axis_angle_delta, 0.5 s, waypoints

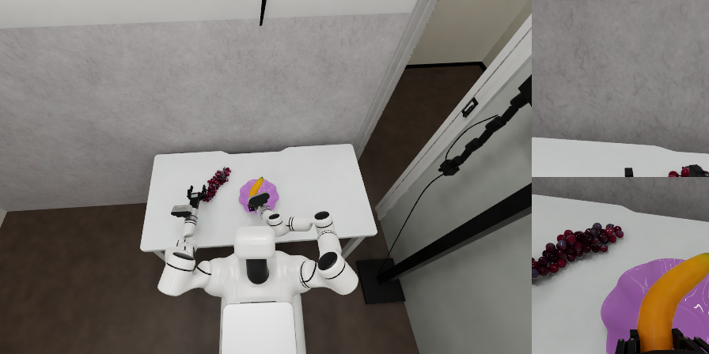R 449 37 78, 63 33 -71, 43 -90 -4, 38. L 521 336 110, 99 -2 -11, -1 -99 16, 63. Camera -188 -29 1414, 51 0 -86, 1 -100 0

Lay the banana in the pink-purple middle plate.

right position: -0.1 0.0 -2.7; rotation: 0.57 0.81 -0.16 1.0; gripper: 0.0
